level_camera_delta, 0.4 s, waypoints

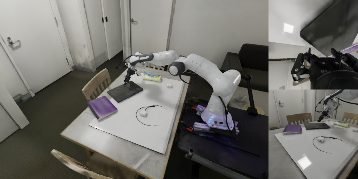R -102 845 1218, -46 85 -27, 9 -26 -96, 88. Camera 884, 0 61 80, 100 1 0

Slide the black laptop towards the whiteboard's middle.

R496513507501498506500
